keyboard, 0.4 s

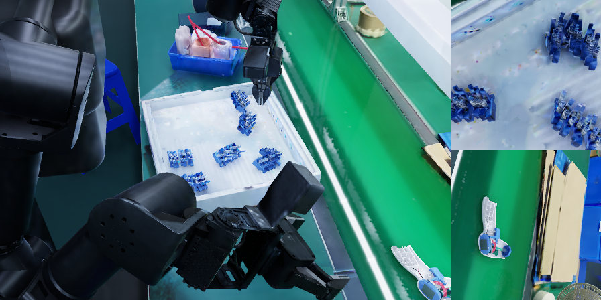R 141 574 410, 77 54 35, 42 -1 -91, 107. L 80 650 907, 0 100 -1, -98 0 22, 0. Camera 780, -1 67 74, 100 1 0

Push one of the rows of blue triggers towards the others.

L> d5 f10 s2 e1
